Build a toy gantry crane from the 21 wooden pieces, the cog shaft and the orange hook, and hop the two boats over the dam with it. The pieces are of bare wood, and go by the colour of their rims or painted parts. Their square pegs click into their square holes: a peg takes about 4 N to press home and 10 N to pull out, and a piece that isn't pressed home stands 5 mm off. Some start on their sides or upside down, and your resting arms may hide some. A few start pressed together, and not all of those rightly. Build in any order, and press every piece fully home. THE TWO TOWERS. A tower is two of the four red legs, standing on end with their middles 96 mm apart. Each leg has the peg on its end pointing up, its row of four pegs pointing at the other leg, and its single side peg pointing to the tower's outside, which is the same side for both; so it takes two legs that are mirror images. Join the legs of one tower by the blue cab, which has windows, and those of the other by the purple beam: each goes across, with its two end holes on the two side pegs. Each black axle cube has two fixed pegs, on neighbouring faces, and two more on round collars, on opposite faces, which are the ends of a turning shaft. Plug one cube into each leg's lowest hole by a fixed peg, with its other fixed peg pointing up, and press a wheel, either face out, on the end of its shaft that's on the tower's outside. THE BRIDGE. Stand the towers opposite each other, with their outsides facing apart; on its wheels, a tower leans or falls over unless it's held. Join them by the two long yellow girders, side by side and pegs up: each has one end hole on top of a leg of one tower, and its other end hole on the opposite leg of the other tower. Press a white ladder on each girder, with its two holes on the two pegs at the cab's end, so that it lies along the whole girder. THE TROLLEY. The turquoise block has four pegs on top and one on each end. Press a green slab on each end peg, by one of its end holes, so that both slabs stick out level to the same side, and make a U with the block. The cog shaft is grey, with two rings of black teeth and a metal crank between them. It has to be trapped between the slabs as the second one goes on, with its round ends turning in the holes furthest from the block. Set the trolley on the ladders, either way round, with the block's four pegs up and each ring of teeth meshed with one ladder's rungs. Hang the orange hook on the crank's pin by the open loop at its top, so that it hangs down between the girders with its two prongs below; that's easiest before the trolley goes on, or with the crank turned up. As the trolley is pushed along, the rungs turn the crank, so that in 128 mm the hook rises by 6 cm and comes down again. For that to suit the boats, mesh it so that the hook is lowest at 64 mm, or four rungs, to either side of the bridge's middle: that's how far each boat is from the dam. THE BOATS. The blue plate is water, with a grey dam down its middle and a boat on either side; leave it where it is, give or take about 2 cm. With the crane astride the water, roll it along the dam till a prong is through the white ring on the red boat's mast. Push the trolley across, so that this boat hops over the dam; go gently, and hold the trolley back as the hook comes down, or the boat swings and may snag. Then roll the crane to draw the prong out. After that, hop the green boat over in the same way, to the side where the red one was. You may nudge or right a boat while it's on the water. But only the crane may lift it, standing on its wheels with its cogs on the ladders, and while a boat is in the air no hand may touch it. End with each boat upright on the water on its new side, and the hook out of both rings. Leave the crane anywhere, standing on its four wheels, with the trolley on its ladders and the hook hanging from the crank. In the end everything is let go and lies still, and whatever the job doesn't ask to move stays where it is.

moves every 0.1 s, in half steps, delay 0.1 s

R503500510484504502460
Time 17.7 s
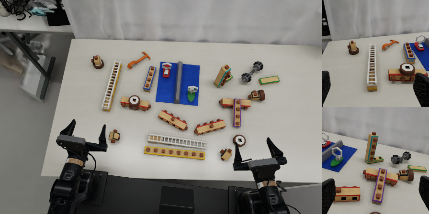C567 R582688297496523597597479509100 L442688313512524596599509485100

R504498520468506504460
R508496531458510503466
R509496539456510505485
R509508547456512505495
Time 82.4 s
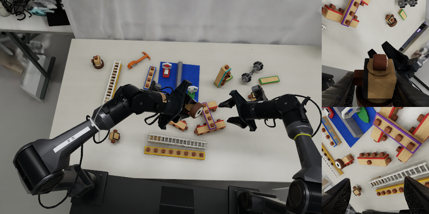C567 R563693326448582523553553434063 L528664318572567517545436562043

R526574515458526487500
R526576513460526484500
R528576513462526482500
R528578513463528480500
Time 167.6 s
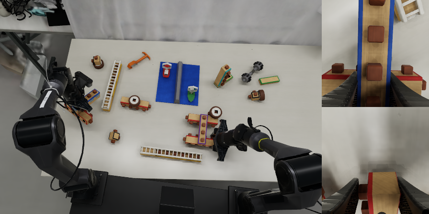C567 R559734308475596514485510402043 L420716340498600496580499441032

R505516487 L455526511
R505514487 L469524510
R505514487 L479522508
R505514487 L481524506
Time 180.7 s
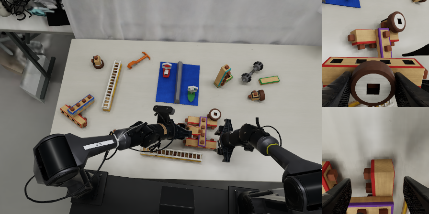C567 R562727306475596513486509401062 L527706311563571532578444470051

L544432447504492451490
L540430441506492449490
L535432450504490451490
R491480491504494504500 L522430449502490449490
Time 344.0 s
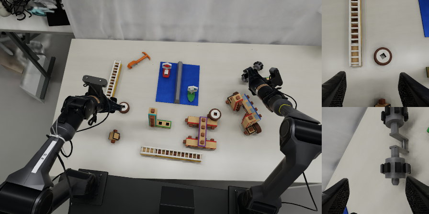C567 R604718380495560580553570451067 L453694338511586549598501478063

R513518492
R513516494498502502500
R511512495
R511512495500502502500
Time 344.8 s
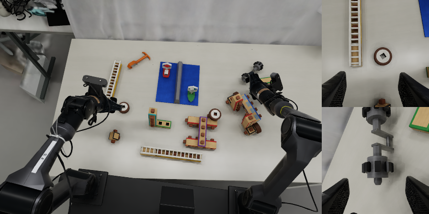C567 R607724378494562579550570449067 L453694338511586549598501478063

R506498499
R506496501
R506496501
R506496501
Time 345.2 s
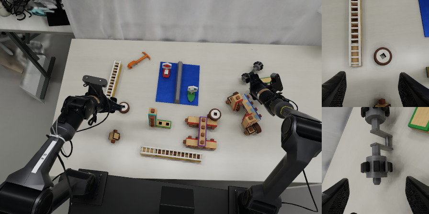C567 R607724377494561579549570449067 L453694338511586549598501478063

R504496502
hold
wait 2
R498510518
R497518530
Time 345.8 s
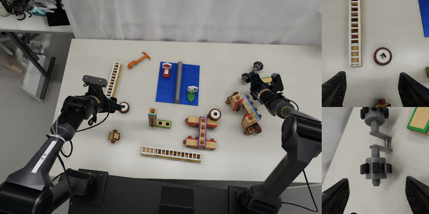C567 R607724378494561579549571449067 L453694338511586549598501478063

R496522537
R495514527
R493512523500498498500
R495510523
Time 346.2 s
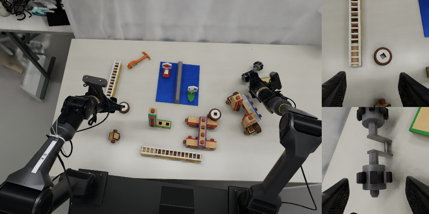C567 R608727382494561579548571449067 L453694338511586549598501478063

R497510523
R496512519
R495510513
R493508513
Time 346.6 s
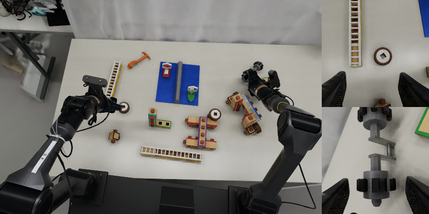C567 R608729385494560579549571449067 L453694338511586549598501478063

R494508515
R496508515
R495506511
R497506508
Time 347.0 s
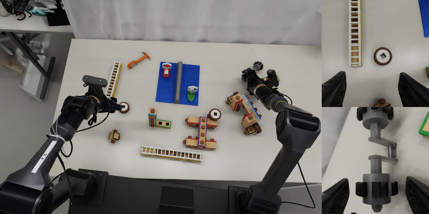C567 R607730387494561579549571449067 L453694338511586549598501478063

R497502506
R496502504
R496500504498500498460
R496500502498498498460
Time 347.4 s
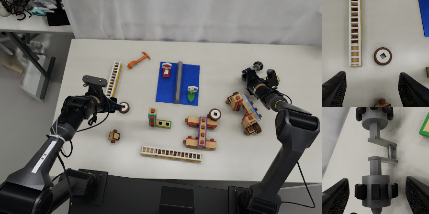C567 R607731387494561579549571449053 L453694338511586549598501478063

R496500502498500498460
R498502500498500498460
R498500500500500500460
R498502500500500500460
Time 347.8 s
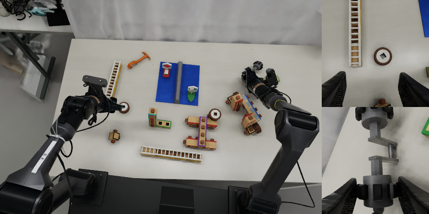C567 R607731388494561579549570449048 L453694338511586549598501478063

hold
hold
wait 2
R500476500
R500450500
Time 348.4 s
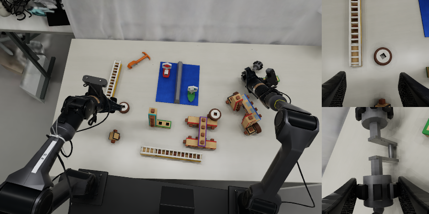C567 R607731388494562579550570449048 L453694338511586549598501478063

R500418502506506499490
R503384508514510498490
R501356510524512499490
R501344506526516501490
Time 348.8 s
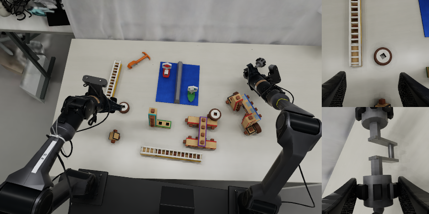C567 R607721388497560580549570448048 L453694338511586549598501478063

R500342496527518503490
R497342488527518503490
R494344479525518505490
R491344471525516507490
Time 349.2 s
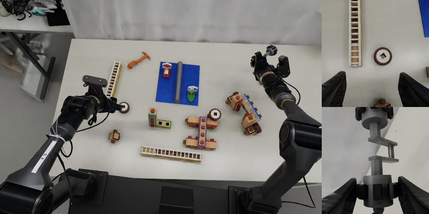C567 R606697388505550587543577453048 L453694338511586549598501478063

R488348461525514509490
R485350455525514509490
R480354446524512513490
R477358440524512513490
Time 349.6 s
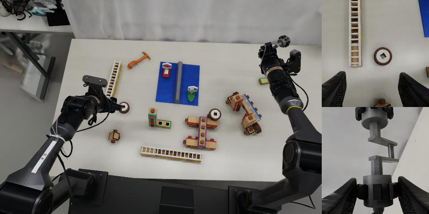C567 R604672381512538592533585460048 L453694338511586549598501478063

R472364431524508517490
R469368425524506519490
R464374418523504522490
R464380412523502524490
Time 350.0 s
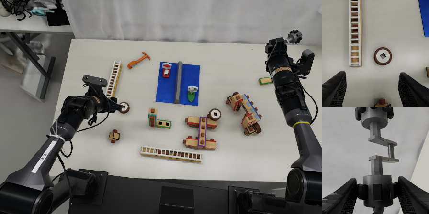C567 R599654371513530594525591467048 L453694338511586549598501478063

R459388406521498526490
R458394400521494526490
R454402397521492524490
R452406393521488524490
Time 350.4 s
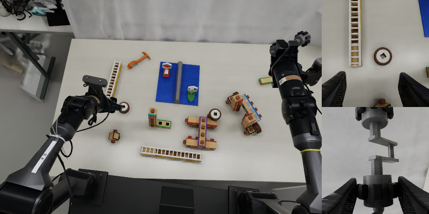C567 R591636354508522597508597478048 L453694338511586549598501478063

R453422403519488522490
R456438412516486520490
R459450420512486519490
R474464447509492511490
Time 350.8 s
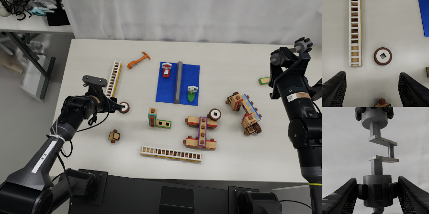C567 R583626339498515599497599485048 L453694338511586549598501478063

R469498475498490514490
R461528496488486517490
R466532502487488514490
R465544512483488514490
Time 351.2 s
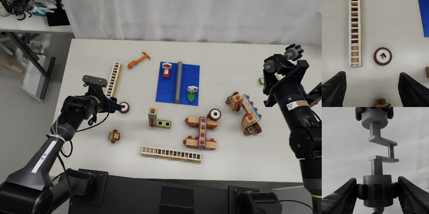C567 R576629336489520597489597478048 L453694338511586549598501478063

R466552522479490512490
R467556526479490510490
R463560524477488513490
R460560521477488513490
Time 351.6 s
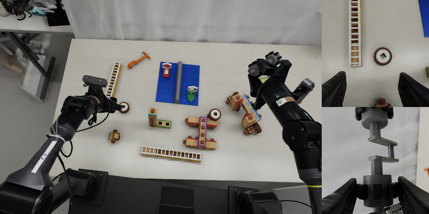C567 R571638339482531593485593466048 L453694338511586549598501478063

R462556518479488512490
R459558515477488513490
R457560513475488513490
R459554509477488513490
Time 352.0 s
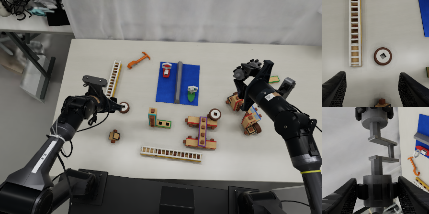C567 R563651342471545584482584449048 L453694338511586549598501478063

R457554507478488515490
R452556505478488515490
R456550503480490514490
R454554499478488515490
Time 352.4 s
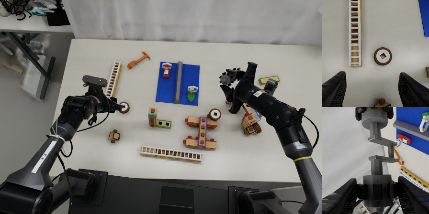C567 R556660343462553576480575437048 L453694338511586549598501478063

R449556498476488517490
R453548497478488515490
R451550494476488517490
R447552490474488517490
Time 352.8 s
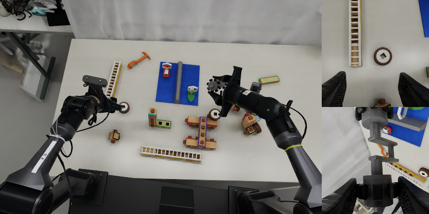C567 R546671342451561563479562424048 L453694338511586549598501478063

R452542489478490517490
R450544486476490517490
R446546484474488519490
R452540485476490517490
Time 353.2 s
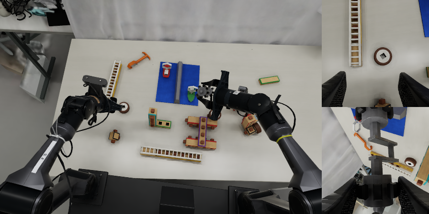C567 R538679340441564550480548415048 L453694338511586549598501478063

R448540482474490519490
R443542476472488521490
R451534479476490519490
R447534476474490523490
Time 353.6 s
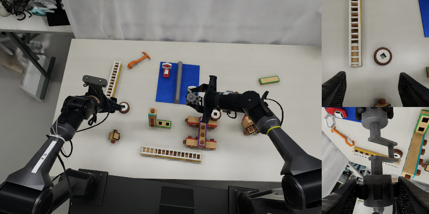C567 R529687337432564536481533407048 L453694338511586549598501478063

R440536473471490525490
R451528477476492521490
R451528477476494521490
R453524479476494521490
